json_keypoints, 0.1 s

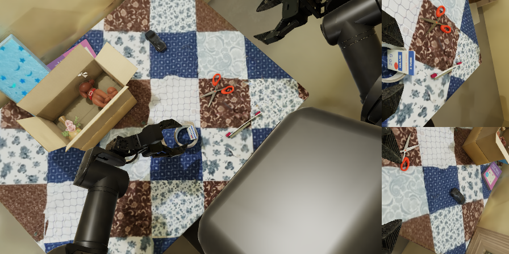R 351 -432 251, 54 40 -74, 60 -80 0, 86. L 276 -42 116, -35 -70 -62, -89 45 0, 62. Camera 169 33 1015, 12 -12 -98, -71 -70 0
{"right": {"points": [286.9, -480.0, 340.6, 319.5, -389.7, 251.1, 383.1, -475.0, 251.4]}, "left": {"points": [318.8, 41.3, 190.8, 239.9, -24.1, 116.2, 312.9, -60.7, 115.8]}}

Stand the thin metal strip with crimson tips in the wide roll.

{"right": {"points": [258.2, -460.8, 316.6, 269.7, -382.2, 217.9, 332.9, -434.0, 217.8]}, "left": {"points": [330.0, 89.5, 209.3, 251.4, 24.0, 134.5, 324.4, -12.6, 134.4]}}
